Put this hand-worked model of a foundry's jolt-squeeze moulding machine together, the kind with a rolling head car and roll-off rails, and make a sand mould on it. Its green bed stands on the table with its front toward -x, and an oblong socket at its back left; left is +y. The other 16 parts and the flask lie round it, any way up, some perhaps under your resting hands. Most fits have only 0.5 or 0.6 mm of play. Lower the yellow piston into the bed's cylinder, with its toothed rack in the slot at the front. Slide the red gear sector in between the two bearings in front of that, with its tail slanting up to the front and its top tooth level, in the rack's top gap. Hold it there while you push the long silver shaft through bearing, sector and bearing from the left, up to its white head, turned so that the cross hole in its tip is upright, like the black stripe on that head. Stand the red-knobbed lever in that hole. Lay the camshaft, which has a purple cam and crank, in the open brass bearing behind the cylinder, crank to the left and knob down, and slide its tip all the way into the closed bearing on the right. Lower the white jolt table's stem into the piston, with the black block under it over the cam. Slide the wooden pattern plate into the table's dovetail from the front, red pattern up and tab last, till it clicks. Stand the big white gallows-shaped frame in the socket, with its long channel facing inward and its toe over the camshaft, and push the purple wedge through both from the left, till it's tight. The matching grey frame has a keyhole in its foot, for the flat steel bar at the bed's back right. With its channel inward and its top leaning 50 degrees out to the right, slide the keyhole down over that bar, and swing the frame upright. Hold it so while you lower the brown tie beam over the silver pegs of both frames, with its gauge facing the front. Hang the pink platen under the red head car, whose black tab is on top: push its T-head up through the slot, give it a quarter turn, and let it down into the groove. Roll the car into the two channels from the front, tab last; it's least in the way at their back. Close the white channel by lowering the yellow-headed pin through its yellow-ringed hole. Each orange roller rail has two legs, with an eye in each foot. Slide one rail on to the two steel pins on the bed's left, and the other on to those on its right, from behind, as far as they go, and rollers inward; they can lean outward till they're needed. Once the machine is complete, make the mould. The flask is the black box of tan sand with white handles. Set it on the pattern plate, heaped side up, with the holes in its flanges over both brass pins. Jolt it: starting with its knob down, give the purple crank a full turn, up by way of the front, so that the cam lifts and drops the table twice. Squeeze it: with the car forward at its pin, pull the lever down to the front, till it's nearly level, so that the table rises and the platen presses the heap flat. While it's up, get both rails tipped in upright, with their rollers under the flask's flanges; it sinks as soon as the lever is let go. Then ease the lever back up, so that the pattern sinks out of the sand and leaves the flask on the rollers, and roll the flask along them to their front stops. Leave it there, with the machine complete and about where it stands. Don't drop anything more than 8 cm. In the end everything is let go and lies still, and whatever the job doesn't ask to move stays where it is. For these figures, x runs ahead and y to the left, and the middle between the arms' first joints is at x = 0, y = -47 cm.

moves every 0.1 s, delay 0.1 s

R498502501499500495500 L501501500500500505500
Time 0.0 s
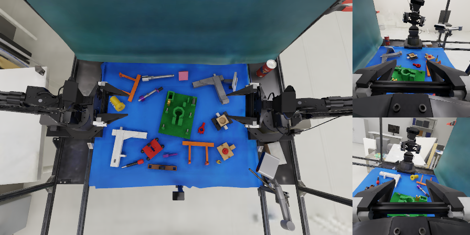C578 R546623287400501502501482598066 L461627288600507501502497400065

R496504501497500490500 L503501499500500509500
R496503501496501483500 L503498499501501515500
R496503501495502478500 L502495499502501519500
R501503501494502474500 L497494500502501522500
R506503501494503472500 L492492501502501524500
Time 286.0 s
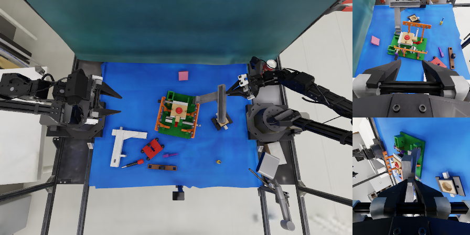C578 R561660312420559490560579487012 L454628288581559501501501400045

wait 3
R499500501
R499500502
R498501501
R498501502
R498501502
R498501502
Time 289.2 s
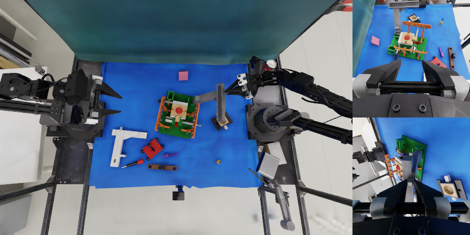C578 R560660313419558494559580488012 L454628288581559501501501400045

R500504491500501500490
R501504491500501500490
R501505490500501500490
R501505490500501500490
R501505490
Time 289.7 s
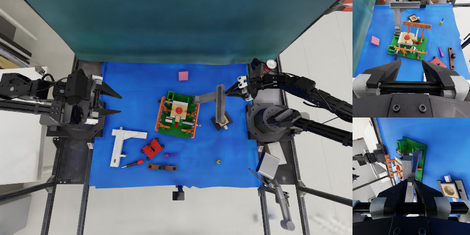C578 R560660312419558497558581489012 L454628288581559501501501400045

R501505491499501500490
R501505491
R501505492
R501505493
R501504493
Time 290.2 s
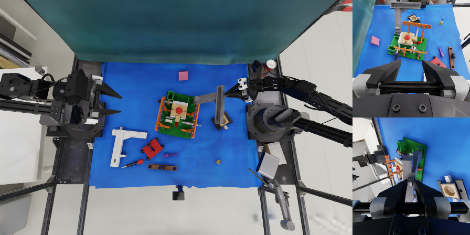C578 R560661311418558500557581489012 L454628288581559501501501400045

R501505493
R501504494
R501505494
R500503496
R501501498
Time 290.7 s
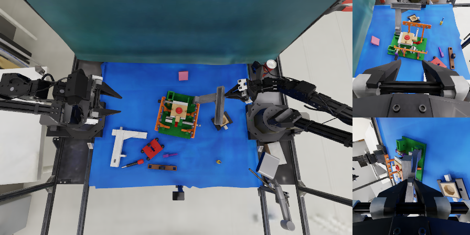C578 R560662309418558499557581488012 L454628288581559501501501400045

hold
hold
hold
hold
R500501500501502500490
R500502499
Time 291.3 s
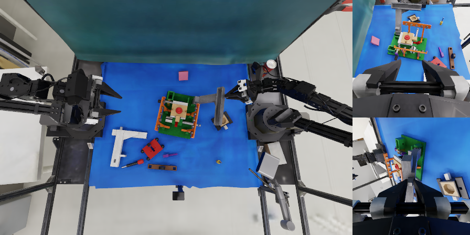C578 R560662309419558498558581488012 L454628288581559501501501400045

R500502498502502501490
R500502498502502501490
R499502498502502502490
R498502498503502502490
R498503498503502501490
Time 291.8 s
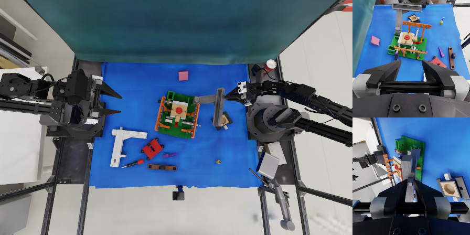C578 R560663307418557501556582487012 L454628288581559501501501400045

R498502499503501501490
R498502500
R498502500
R497502501502501501490
R497502501
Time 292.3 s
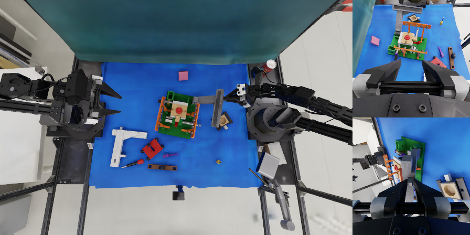C578 R559664307417556503555582488012 L454628288581559501501501400045

R497502501
R497502502
R496501502
R497502502
R497501502
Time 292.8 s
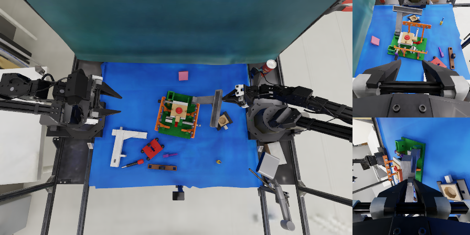C578 R558666307417556504555583488012 L454628288581559501501501400045

R499500502
hold
hold
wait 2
R498498502500500499490
R498497502500500497490
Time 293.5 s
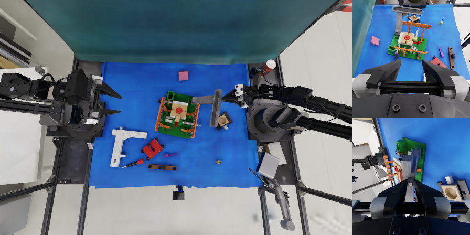C578 R558666307417556504555583488012 L454628288581559501501501400045

R495494502500500495490
R492491503500499494490
R490489504501499494490
R489489504501499493490
R488488504501499492490
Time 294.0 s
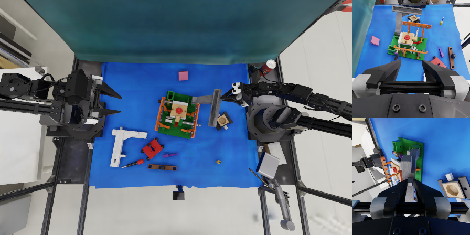C578 R556663307423564502563576484012 L454628288581559501501501400045

R487487504501499491490
R486487505501499491490
R485486505501498490490
R483486505501498489490
R482487505501498489490
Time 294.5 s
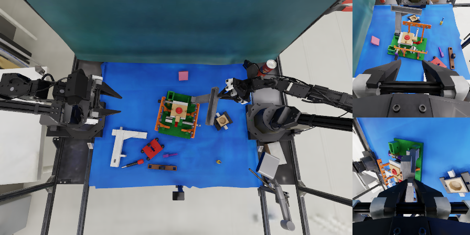C578 R551660308433574500573566482012 L454628288581559501501501400045

R480486505501498488490
R478487505500499487490
R475487506499499485490
R474487507499499484490
R472489507499499483490
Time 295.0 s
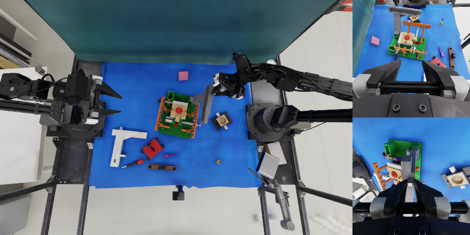C578 R543655310451587497586547480012 L454628288581559501501501400045

R471490507499499483490
R470491507499498483490
R471494507499499483490
R481495505500499490490
R484496505500500492490
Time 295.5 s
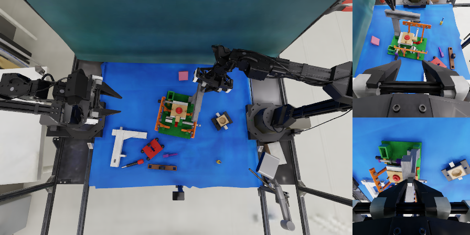C578 R532652312476597491596522480012 L454628288581559501501501400045

R484497505500500491490
R485497504500500491490
R487497504500500493490
R490498504500500494490
R490498504501500495490
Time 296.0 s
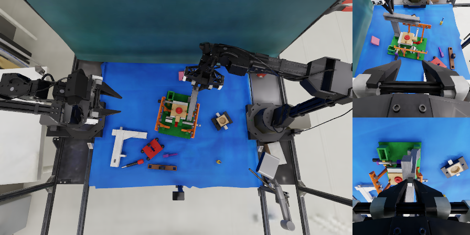C578 R526652313490599488598507479012 L454628288581559501501501400045

R492498502501500496490
R493498503501500496490
R493498504501500496490
R493498504501500497490
R495498502
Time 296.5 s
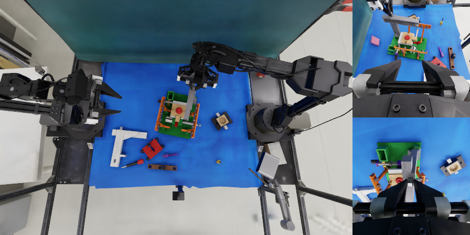C578 R522652314498599487598499480012 L454628288581559501501501400045

R498497502
R499497502
R499498502
R499498502
R499497502
R500498502
R499497502
R500498502
R499498502
R499498502
R499497501
R499498502
R500498502
R499497503
R499498502
R499499502501500500515
R500501502500501500515
R500498502500501501511
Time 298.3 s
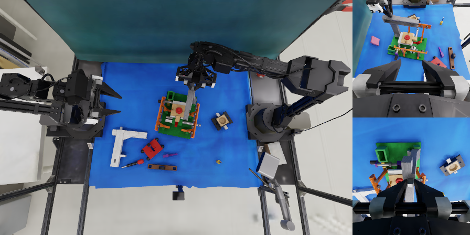C578 R522653314500599486598497480019 L454628288581559501501501400045

R500498502
R501498503
R501498503
R501498503
R501497502
R501497502
R501498503
R501498502
R501498503
R501497502
R501498502
R501498503
R501498503
R501497503
R501498503
R501498502
R501489503 L499513494498501504506
R501480505 L498525488497502507506
R500464508502500505500 L494544480496504513500
